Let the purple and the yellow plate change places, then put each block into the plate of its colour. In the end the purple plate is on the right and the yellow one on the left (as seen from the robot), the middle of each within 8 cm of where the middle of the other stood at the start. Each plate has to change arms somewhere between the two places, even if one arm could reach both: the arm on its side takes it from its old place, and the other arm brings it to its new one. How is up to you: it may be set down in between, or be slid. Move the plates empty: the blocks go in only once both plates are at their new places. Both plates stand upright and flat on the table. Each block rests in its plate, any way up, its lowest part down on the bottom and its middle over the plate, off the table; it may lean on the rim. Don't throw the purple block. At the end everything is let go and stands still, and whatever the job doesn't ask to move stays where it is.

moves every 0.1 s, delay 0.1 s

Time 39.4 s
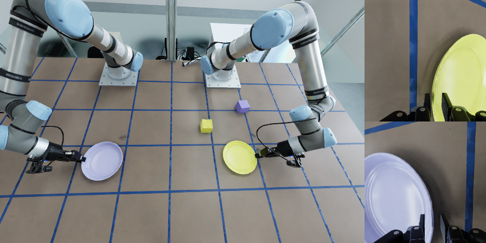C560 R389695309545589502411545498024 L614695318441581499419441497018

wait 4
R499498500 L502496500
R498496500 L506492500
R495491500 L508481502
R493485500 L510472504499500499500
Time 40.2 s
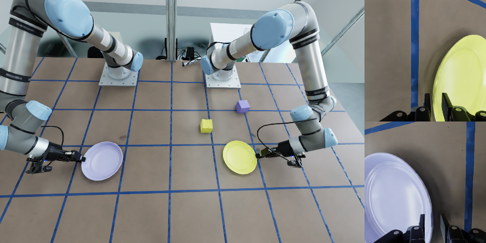C560 R389695309546589502411546498024 L615695318441581499420441497018

R488477499 L496464512499500496511
R484471499 L481460519499501494511
R476465499499500500511 L458459531500501489519
R470460499499500500511 L440458540500501485519
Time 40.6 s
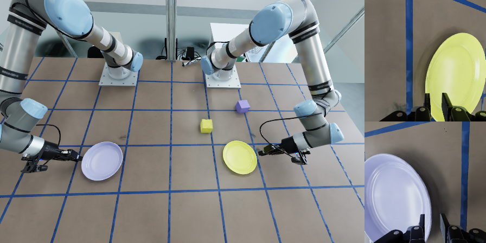C560 R386690309546589502411546498024 L613686321443582499418443498025

R463455499499500500520 L426462548500501480520
R458451499500500500520 L418465553500501477517
R455449499500500500520 L412472557500501475519
R453447499500500500518 L409478559500502473517
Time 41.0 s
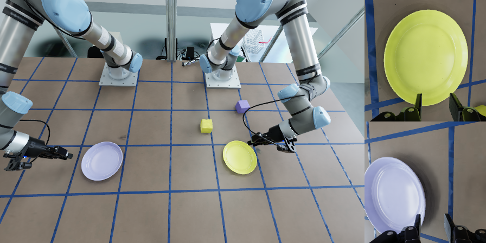C560 R377679308546589502411546498043 L595677332458591500409458498043

R454449499500500500519 L408483560499502473519
R455450499500500500518 L407486561499502472517
R459455499500500500518 L409488560499501474519
R463459499500500501517 L410489560499501476517
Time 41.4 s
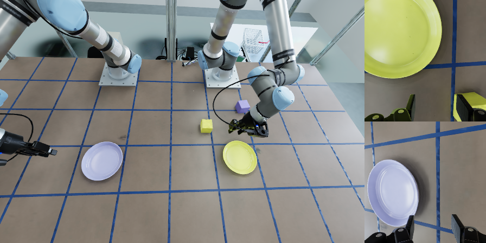C560 R366668308546589502411546498060 L573674346480598501402480500059

R470465500500500501519 L419491554499501480520
R475471500500500500517 L428492548499501484516
R481478500500500500519 L445494537499501488519
R486484500500500500517 L458495528499500492517
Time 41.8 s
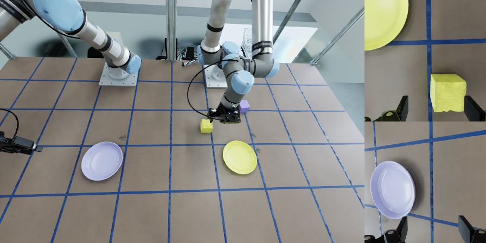C560 R359660308545589502411545498078 L554672358496600501400496501076

R491490500500500500510 L473497518499500495511
R495494500500500500508 L484498511499500497508
R497497500 L492498506
L496499504
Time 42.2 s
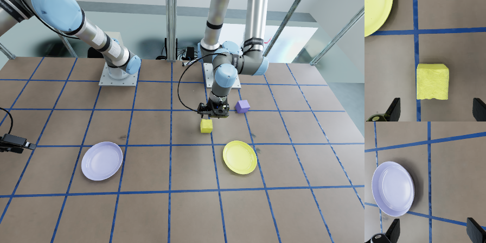C560 R357657308545589502411545498088 L548671362500600500400500501087

L498499502
L499499501
hold
hold
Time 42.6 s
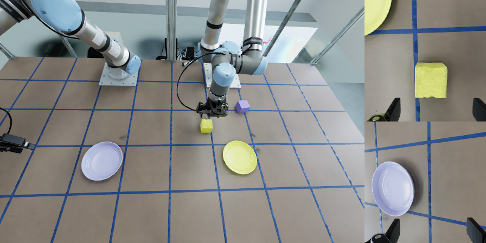C560 R356657308545589502411545498088 L547671363500600500400500501087

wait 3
L500505500
L501510500
L502524500
L503537499
L503551499
L503561499
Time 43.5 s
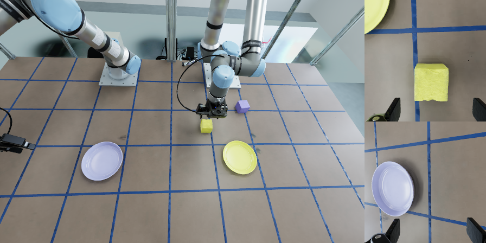C560 R356657308545589502411545498088 L548676362500600499400500501087

L502559500
L501554500
L501543501
L501533501
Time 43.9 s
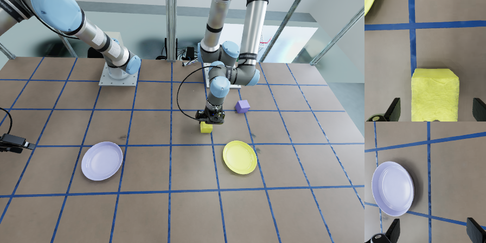C560 R356657308545589502411546498088 L548690362500600499400500501087

L501522501501500500460
L501514500501500500460
L500508500501500500460
L500504500
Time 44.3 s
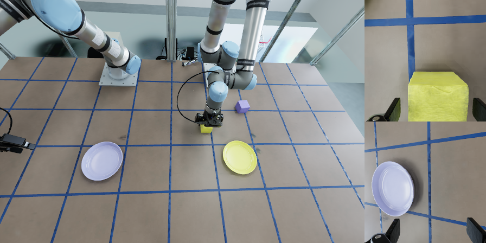C560 R357657308545589502411546498088 L548695362500600500400500501075

L500502500500500501460
L500501500500500501460
L500495500500500501460
L500490500500500500460
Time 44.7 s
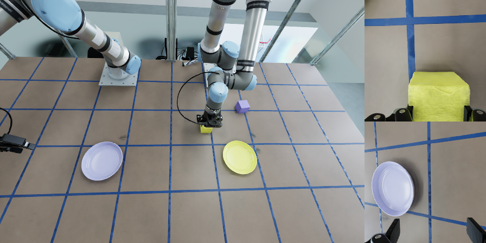C560 R357657308545589502411546498088 L548695362500600500400500501052

L500473500500500500460
L500457500
L500444499
L500436499
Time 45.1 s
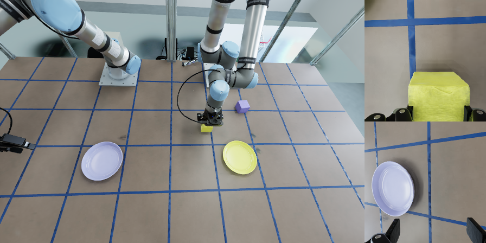C560 R357657308545589502411546498088 L548689362500600500400500501052

L500443500
L500452500
L500467500
L500479500
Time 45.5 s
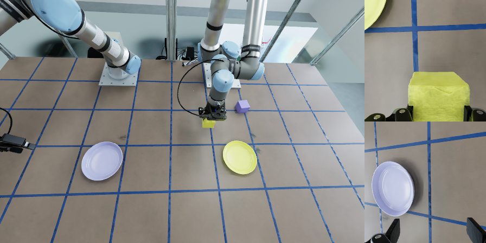C560 R357657308546589502411546498088 L548676362500600500400500501052

L500487500
L500493500
L500496500
hold
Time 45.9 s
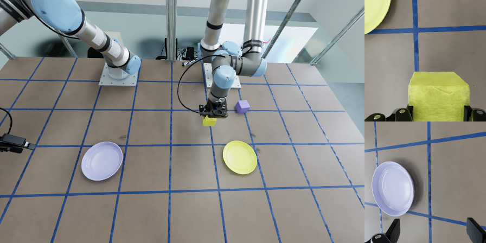C560 R357657308546589502411546498088 L548673362500600500400500501052

hold
hold
hold
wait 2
L500502500
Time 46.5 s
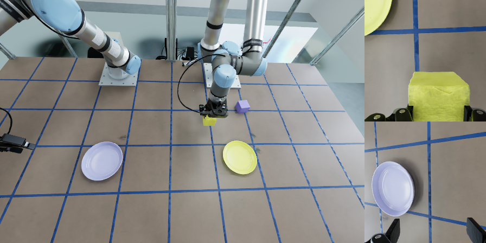C560 R357657308545589502411546498088 L548673362500600499400500501052

L500502501
hold
hold
hold
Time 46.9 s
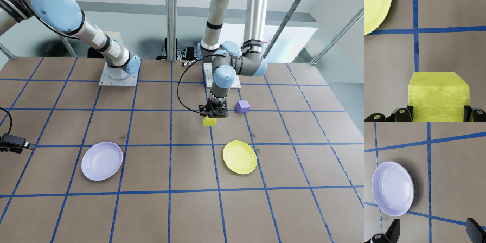C560 R357657308545589502411546498088 L548673362500600500400500501052

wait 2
L504499495
L508499491
L520499479
L531499467
L547499451
L559499437
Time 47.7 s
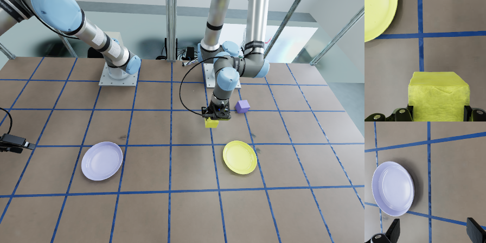C560 R357657308545589502411546498088 L553673357500600500400500501052

L569501427
L576503421
L577510420
L577517421
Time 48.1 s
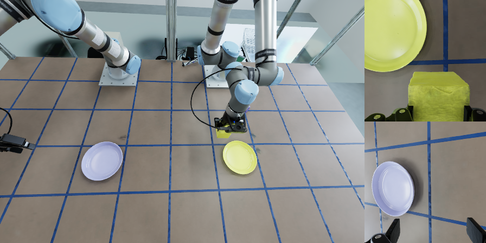C560 R357657308545589502411546498088 L570674340500600500400500501052

L571530427
L565541434
L550547448
L538550461
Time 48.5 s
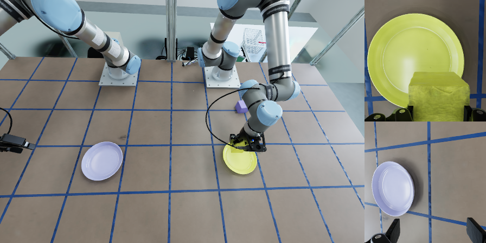C560 R357657308545589502411546498088 L586681323500600500400500501052

L524543475
L514535485
L507523492
L504513495
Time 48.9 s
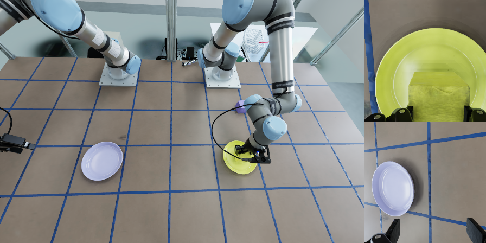C560 R357657308545589502411546498088 L592691318500600500400500501052

L502507497
L501503498
hold
hold
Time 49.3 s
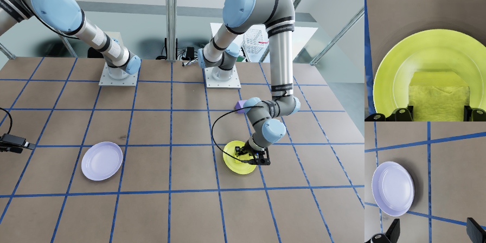C560 R357657308545589502411546498088 L592693317500600500400500501052

hold
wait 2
L500499500500500500536
L500499500500500500536
L500499500500500500536
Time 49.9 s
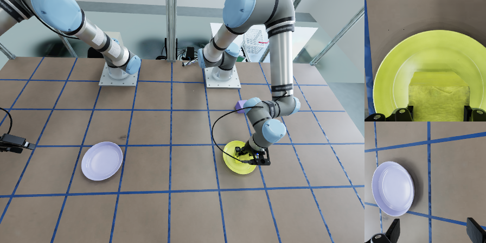C560 R357657308545589502411546498088 L592693317500600500400500501052

L500499500500500500536
L500493500500500500533
L500488500500500500517
L500473501
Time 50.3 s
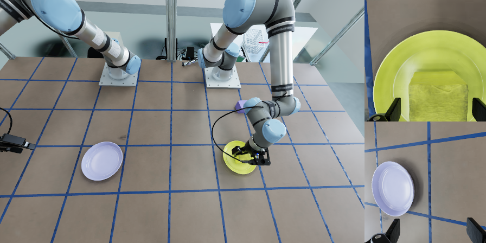C560 R357657308545589502411546498088 L592692317500600500400500501087

L500459501
L504458513499503501500
L508460524498506501500
L515469545496515503500
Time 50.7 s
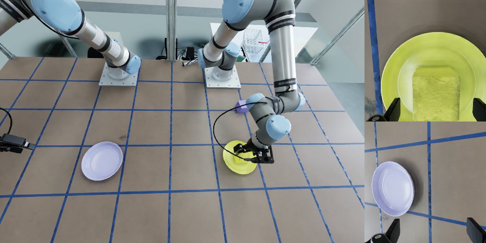C560 R357657308545589502411546498088 L593684318500600500400500502087

L520479565495523505500
L524485578492531507500
L526488586490538508500
L526491588489542509500
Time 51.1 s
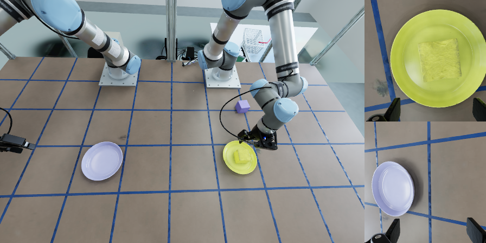C560 R357657308545589502411546498088 L598678333495600496403496522087

L525492586488544509500
L524493583488544509500
L523493580488544509500
L522494578489543509500
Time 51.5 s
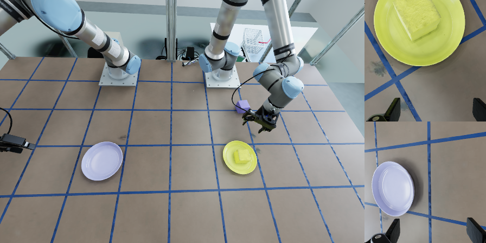C560 R357657308545589502411546498088 L605676354484598490418492556087

L521494576489542509500
L521494576489541509500
L521494576489540509500
L521493577490539509500
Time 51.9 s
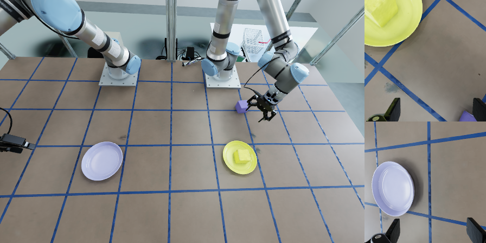C560 R357657308545589502411546498088 L610674372473596489443493582087

L522493579490538508500
L520493575491533507500
L519494571492529506500
L515495557494521505500
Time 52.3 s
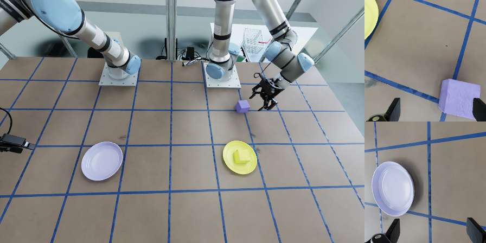C560 R357657308545589502411546498088 L616673390464593491470497595087

L512497546496515504500
L507498530498509502500
L504499519499505501500
L502500510500503501500
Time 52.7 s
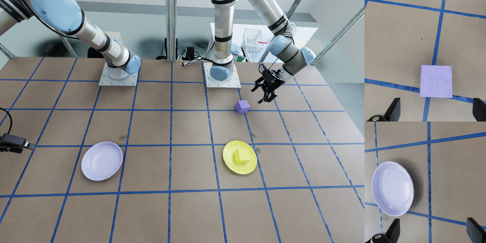C560 R357657308545589502411546498088 L619672400460591493482500598087

L500501506
L500501503
L500501502
hold
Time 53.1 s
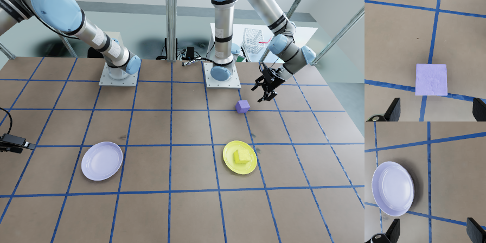C560 R357657308545589502411546498088 L619672402460591493483500599087

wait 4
L498504499
L497508499
L493521497
L489533496
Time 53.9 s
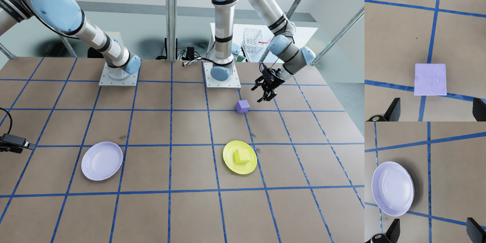C560 R357657308545589502411546498088 L619673402460591494483499599087

L483546494
L479555494
L478553494
L479548495
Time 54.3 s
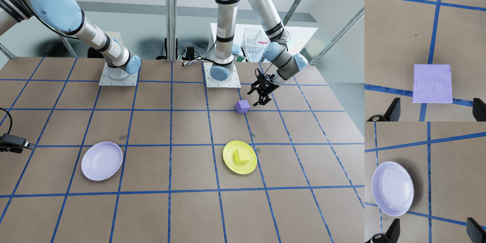C560 R357657308545589502411546498088 L615684401460591494483499599087

L483537496
L486529497
L490518498499500500460
L494511499499500500460
